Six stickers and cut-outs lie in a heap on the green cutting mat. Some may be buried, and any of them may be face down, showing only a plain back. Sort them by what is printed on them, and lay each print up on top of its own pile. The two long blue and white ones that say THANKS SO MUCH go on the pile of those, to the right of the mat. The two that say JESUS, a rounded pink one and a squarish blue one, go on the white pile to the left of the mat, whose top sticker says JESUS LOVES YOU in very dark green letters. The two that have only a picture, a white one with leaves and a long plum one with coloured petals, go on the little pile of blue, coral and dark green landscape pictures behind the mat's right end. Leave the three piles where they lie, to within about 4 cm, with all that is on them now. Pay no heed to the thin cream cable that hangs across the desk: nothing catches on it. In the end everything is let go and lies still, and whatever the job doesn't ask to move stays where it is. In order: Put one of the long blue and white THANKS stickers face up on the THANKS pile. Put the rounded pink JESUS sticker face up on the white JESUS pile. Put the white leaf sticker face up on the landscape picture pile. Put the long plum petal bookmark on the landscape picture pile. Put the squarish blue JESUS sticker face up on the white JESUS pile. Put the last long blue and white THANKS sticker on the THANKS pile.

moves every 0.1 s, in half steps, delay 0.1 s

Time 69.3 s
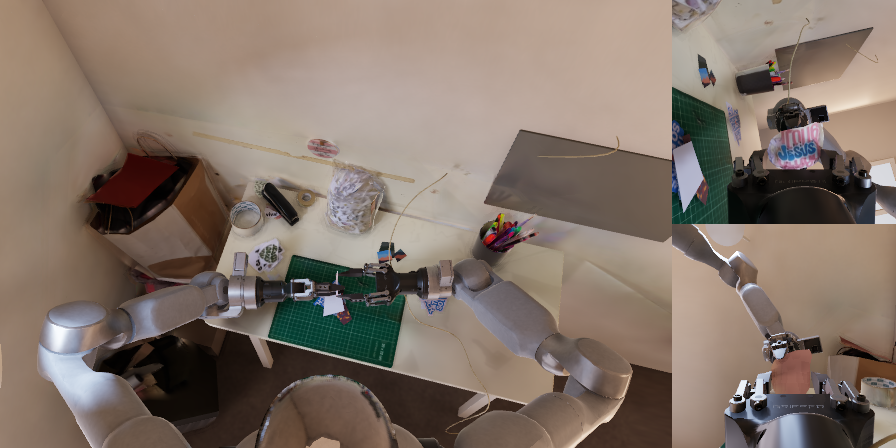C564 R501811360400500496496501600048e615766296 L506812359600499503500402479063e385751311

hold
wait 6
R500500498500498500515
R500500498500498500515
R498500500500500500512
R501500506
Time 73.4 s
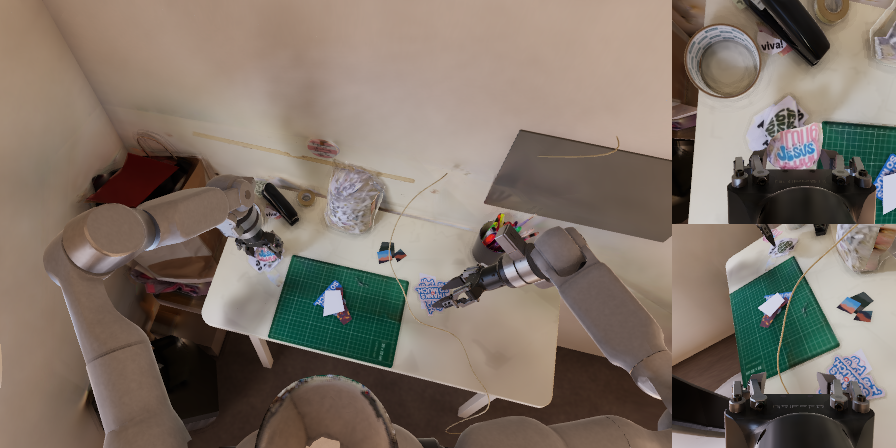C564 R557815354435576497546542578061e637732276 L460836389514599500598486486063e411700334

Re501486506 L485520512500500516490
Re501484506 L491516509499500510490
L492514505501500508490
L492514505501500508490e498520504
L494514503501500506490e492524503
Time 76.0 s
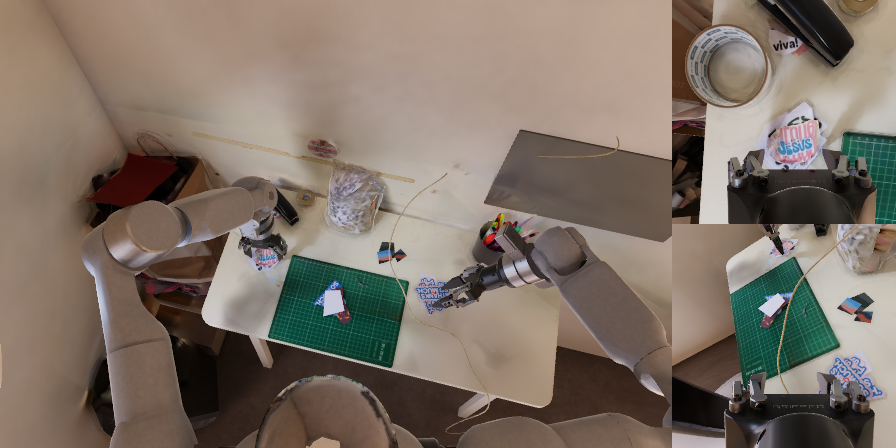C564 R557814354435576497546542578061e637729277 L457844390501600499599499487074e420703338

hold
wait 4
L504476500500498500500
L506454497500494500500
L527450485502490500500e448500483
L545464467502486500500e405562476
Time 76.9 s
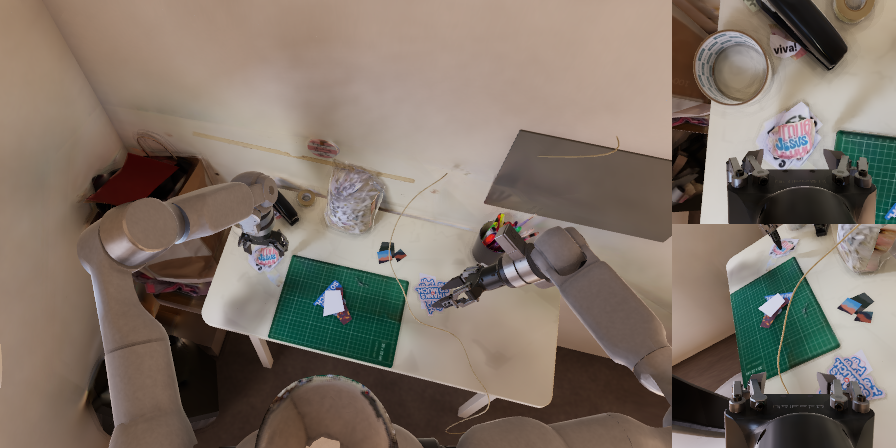C564 R557814354435576497546542578061e637729277 L458836391499600501600501492074e417704336

L550484461499488494500
L558498460499490494493
L556504462500486498493
L565510451498486496494e477584490
L566510453500486496500
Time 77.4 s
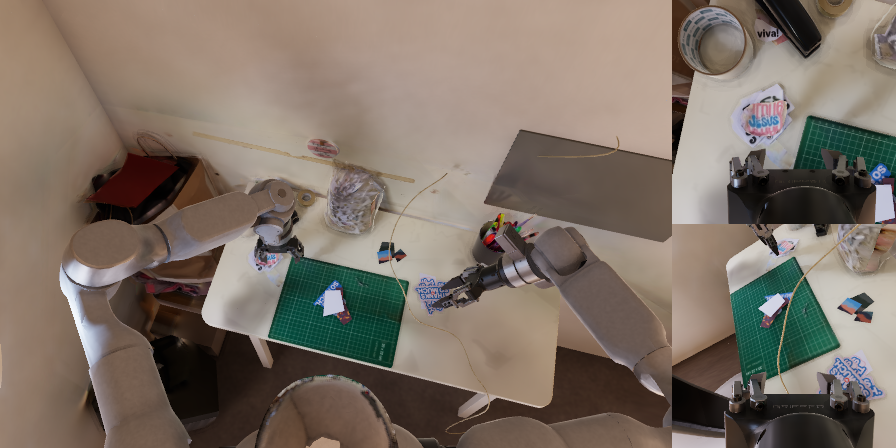C564 R557814354435576497546542578061e637729277 L472835381501600501600499504068e405719333

L564510455502486496500
L562510453500488496500e506556497
L562512453498488498500e510564495
L564512455500488498500
L556510460500490498500
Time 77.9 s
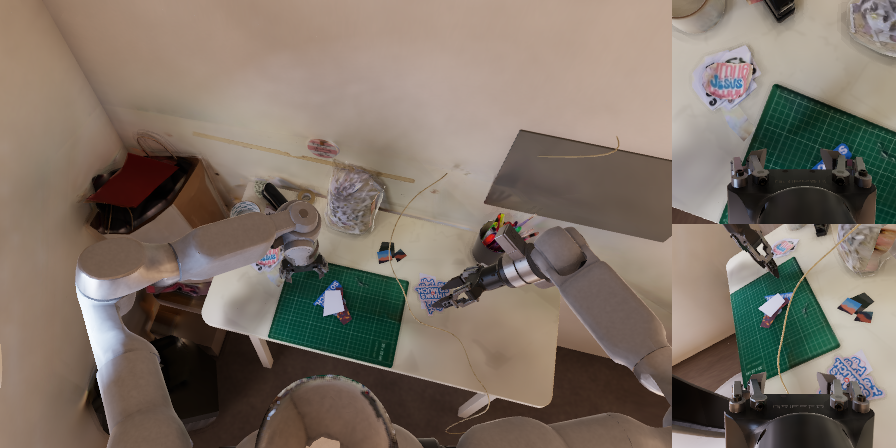C564 R557814354435576497546542578061e637729277 L488837371503600503598496518067e406733332

L543508465500492498500e511552493
L533508472500492498500e507560489
L533508470498492498500
L526504481500494498500
L517502488e505528493
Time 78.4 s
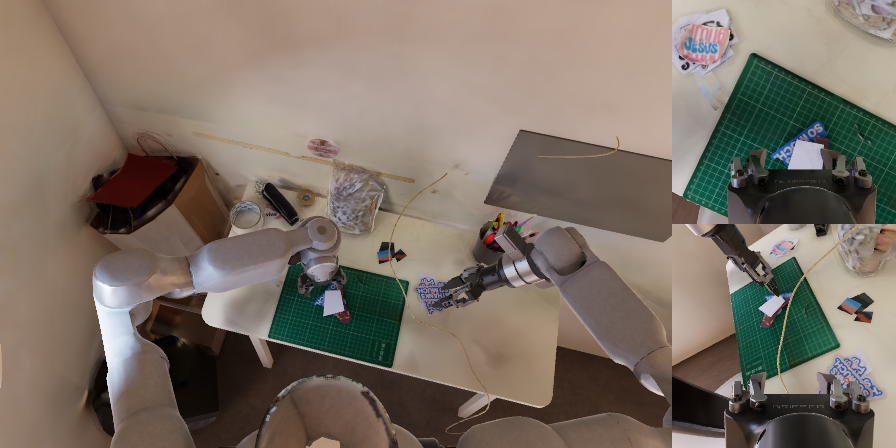C564 R557814354435576497546542578061e637729277 L496838366504600503597495524067e409741331

L511504489500496500500e503534490
L513504487
L515504488
L513504489500498500500
L511504489500496500500
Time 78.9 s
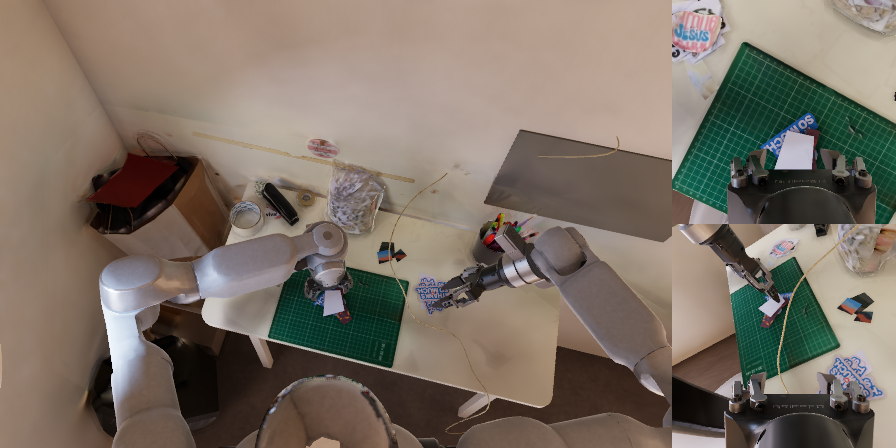C564 R557814354435576497546542578061e637729277 L498839364504600504596495526067e411745331

L513504487e505524493
L507502491e503524492
L505502491
hold
hold
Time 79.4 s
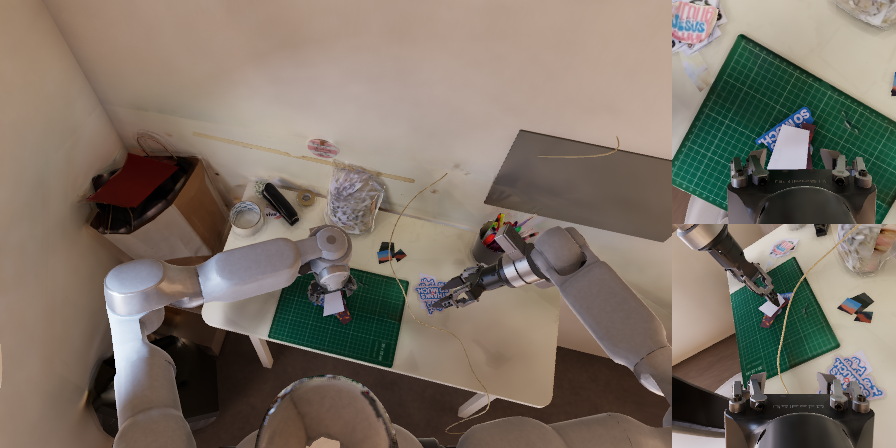C564 R557814354435576497546542578061e637729277 L500839362504600504596495527067e412748330

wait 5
L500506500
L498512500
L500514500
L498516500
L500516502
L500514500
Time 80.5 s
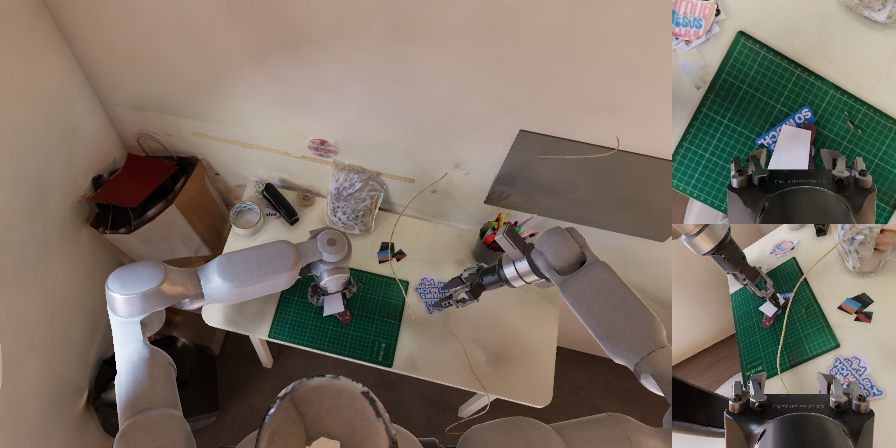C564 R557814354435576497546542578061e637729277 L500842362504600504596495527067e412750329

L500510500
L498508500e499514494
L498508500e499514494
L500508500
L498506502
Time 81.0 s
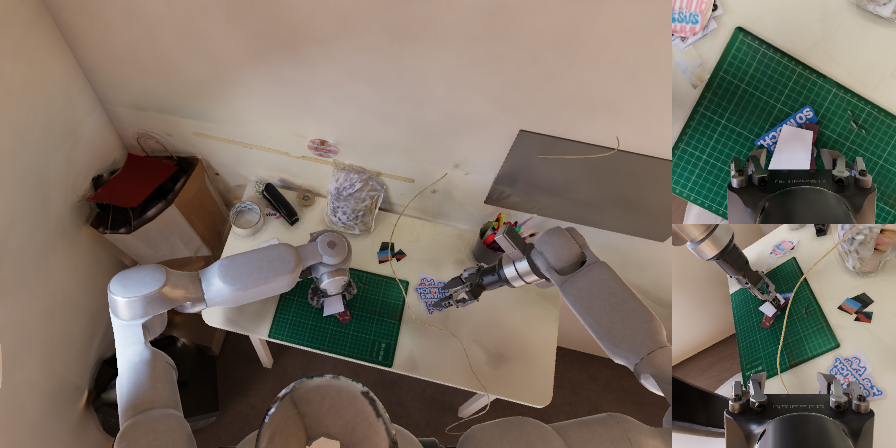C564 R557814354435576497546542578061e637729277 L500844362504600503596495527067e412751329

L500508502
L500508500
L500500500
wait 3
L500502500500500500491
L500500500500500500491
L500500500500500500484
L500500500500500500488
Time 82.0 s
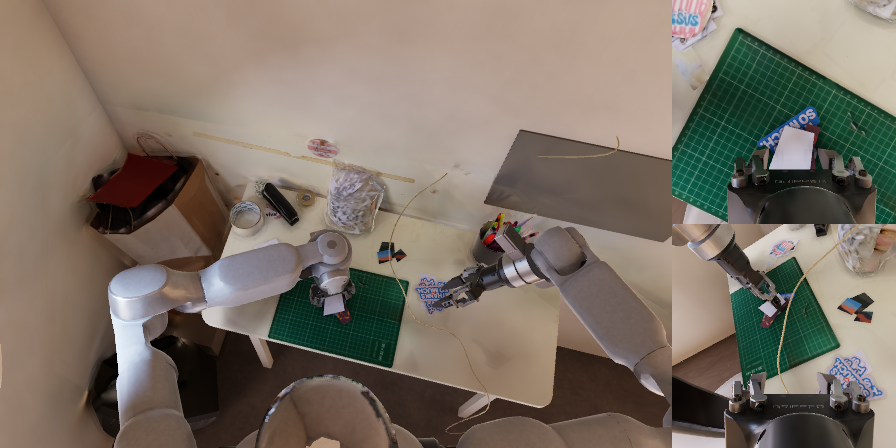C564 R557814354435576497546542578061e637729277 L500844362504600504596495527055e412752329

L500502500500500500484
L498502500500500500489
L498502500500500500479
L498504498500500500482
L498504498500500500487
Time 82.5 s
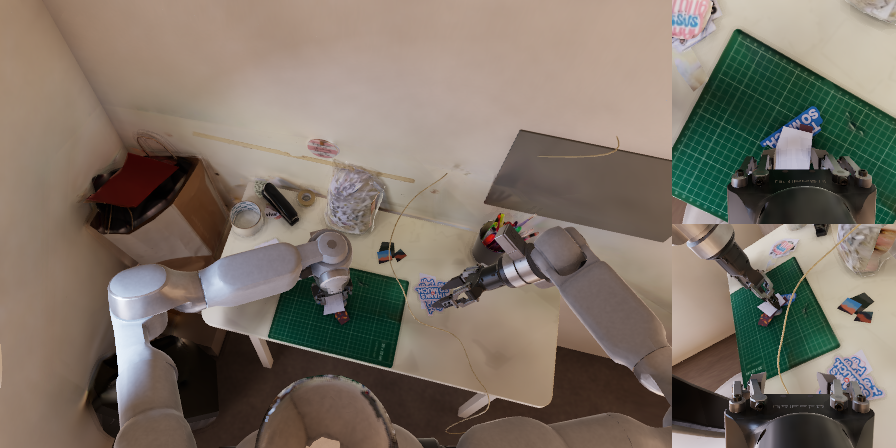C564 R557814354435576497546542578061e637729277 L500844362505600504596494527042e412751329

L498504498500500500487
L498504498500500502487
L498504498
L498504498
L498504498
L498504498
L496504498
R484498504507496509522 L498480498501502488490
R468498505514492521522 L500458498502504478490
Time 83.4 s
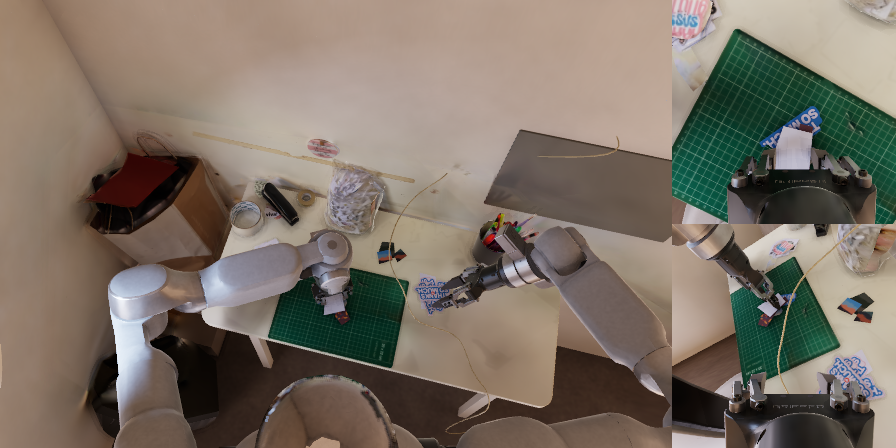C564 R554813355431573499542541581073e637730277 L500842362509599504596490526042e407752325

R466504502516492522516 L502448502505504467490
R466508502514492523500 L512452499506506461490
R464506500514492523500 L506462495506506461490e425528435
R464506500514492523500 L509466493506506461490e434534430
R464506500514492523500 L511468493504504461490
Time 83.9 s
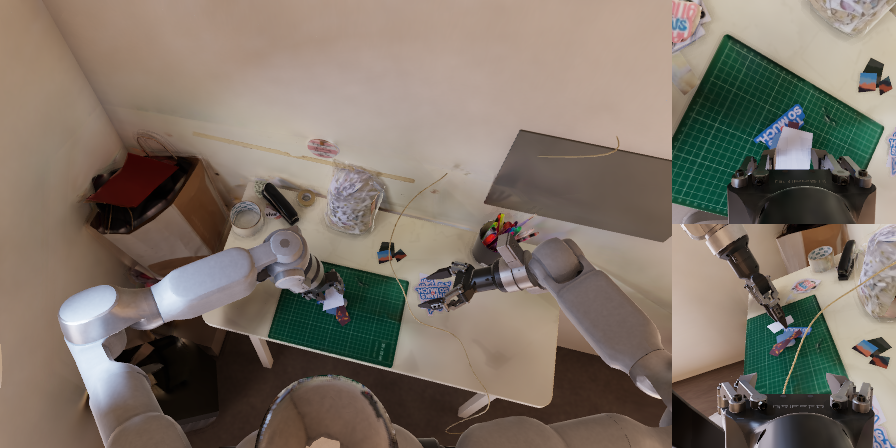C564 R546812357419558503529535589083e636733278 L501832362539592507589460521042e391752315

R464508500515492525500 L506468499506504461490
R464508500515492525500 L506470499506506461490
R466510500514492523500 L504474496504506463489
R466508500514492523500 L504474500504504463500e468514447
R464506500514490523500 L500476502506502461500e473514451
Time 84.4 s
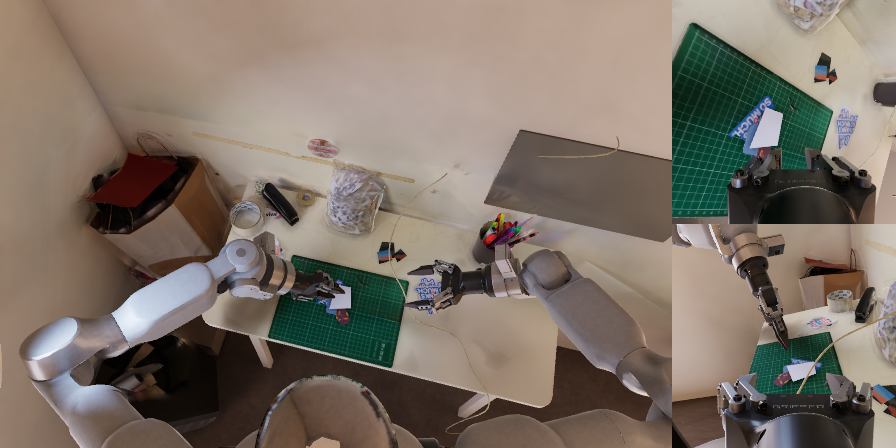C564 R536812358407537504514524596083e634738281 L504824361571570509568428514028e380755302

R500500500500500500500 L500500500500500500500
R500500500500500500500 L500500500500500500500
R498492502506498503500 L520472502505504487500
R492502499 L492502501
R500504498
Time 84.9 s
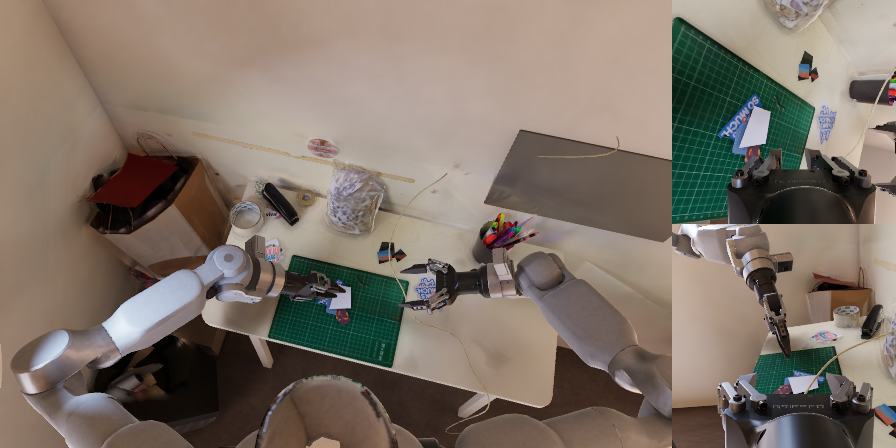C564 R535811358406535504513522597083e633740282 L504823361574567509566426513028e378756299

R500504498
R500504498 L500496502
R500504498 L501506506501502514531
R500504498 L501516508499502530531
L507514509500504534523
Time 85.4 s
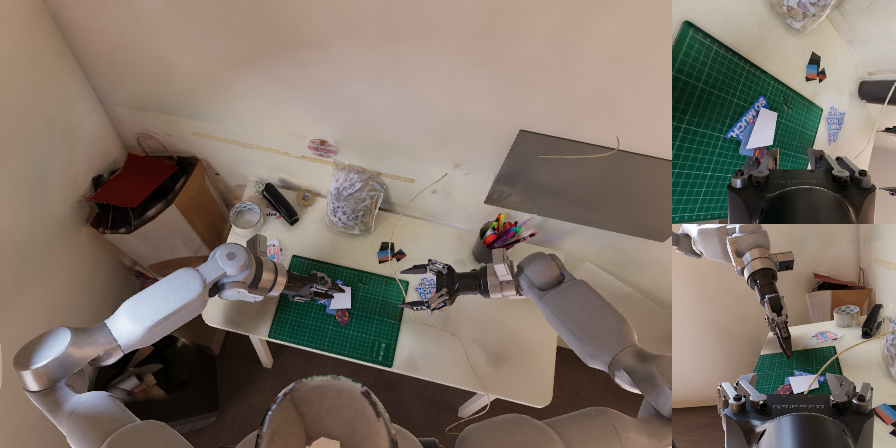C564 R535811358407535504513523597083e633740282 L504826361564577507576436513055e382756304

L507516507500504534507
L503518508500504536500
L503518510500504536500
L501518512500504536500
L499520512498502536500
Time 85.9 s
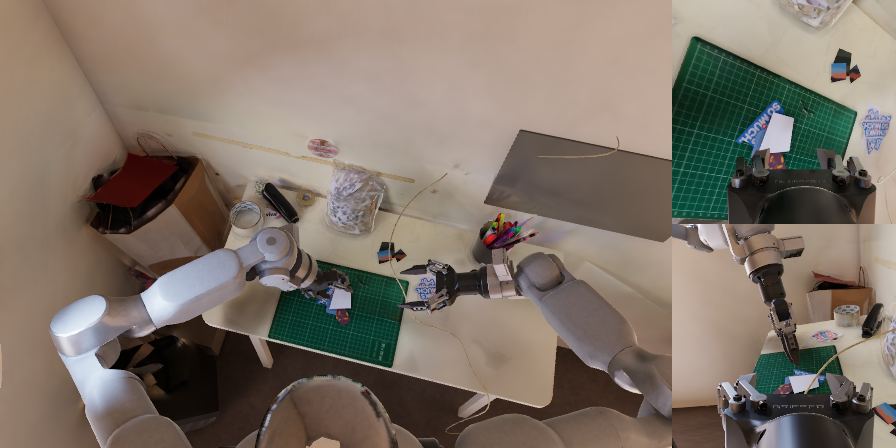C564 R535811358407535504513523597083e633740282 L504831362539592505591461511059e394754316

L499520512498502536500e573502549
L499520512500502536500e579500546
L501512508500500520500
L499510510500500518500
L493514511498500524500
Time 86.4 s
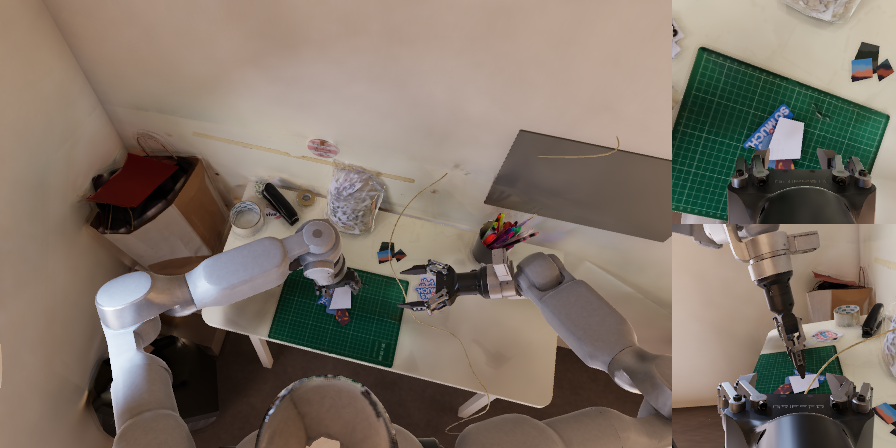C564 R535811358407535504513523597083e633740282 L504836364514599503598486510059e411753327

L505510508500502522500
L497512510500502522500e551470531
L495514511498502524500e558466532
L495512513501502526500
L495508511502500516500
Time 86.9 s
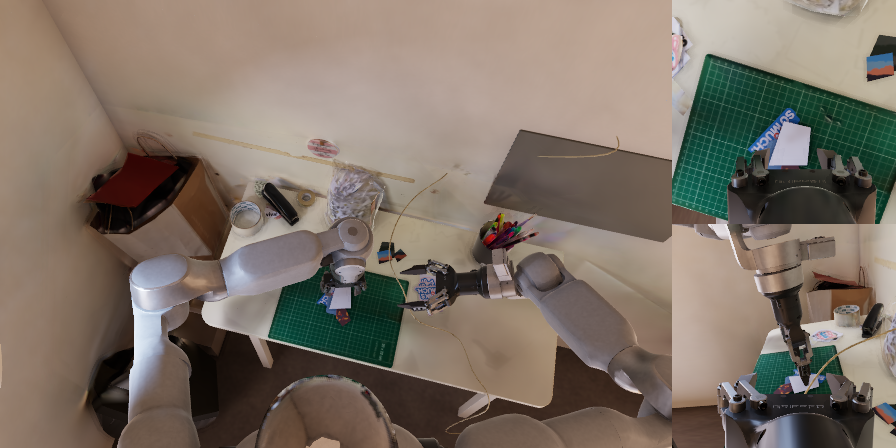C564 R535811358407535504513523597083e633740282 L505839365493600502600506507059e423749333

L497504506
L495500507e500488504
L496498504e498488504
L498498504
hold
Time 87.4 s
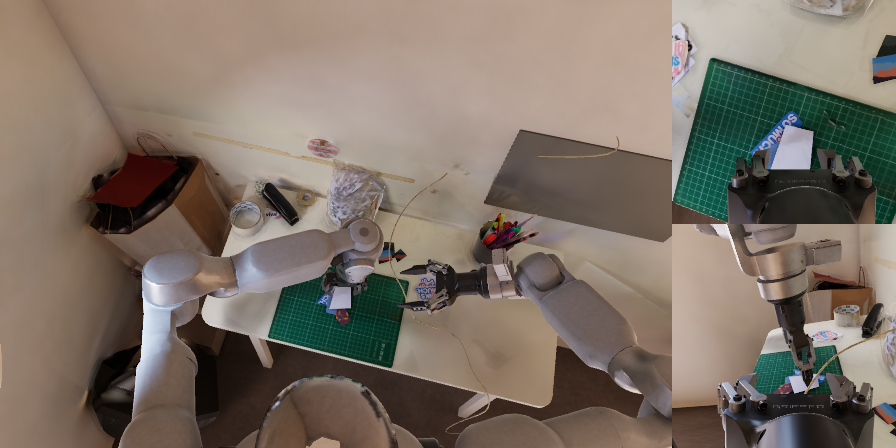C564 R535811358407535504513523597083e633740282 L505839366491600502599509507059e427748334

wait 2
L500506500
L500510500
L502514500498502500500
L504516498
L502516496e506494503
